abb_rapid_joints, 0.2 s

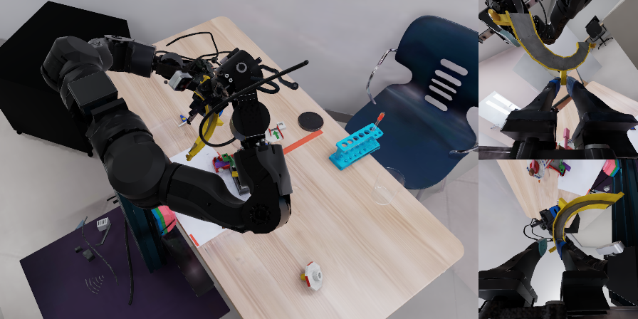R joints 107 55 -66 117 -64 -29 81, 216 -49 450, 15 58 -80, -97 -8 -24, 15. L joints -46 -38 67 80 9 -23 -74, 219 -22 348, -34 -91 23, -67 6 -74, 10. Camera -98 -572 1094, 33 47 -82, 83 -56 1
T_ROB_R: MoveAbsJ [106.6,55.3,-65.9,116.9,-64.5,-29.0,80.8], vmax, fine, tool0;
T_ROB_R: g_MoveTo 15.2;
T_ROB_L: MoveAbsJ [-46.2,-38.1,67.3,79.7,9.1,-22.9,-74.3], vmax, fine, tool0;
T_ROB_L: g_MoveTo 9.5;

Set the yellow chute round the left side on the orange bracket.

T_ROB_R: MoveAbsJ [105.4,54.5,-66.8,117.9,-67.4,-27.9,78.4], vmax, fine, tool0;
T_ROB_R: g_MoveTo 14.8;
T_ROB_L: g_MoveTo 0.0;
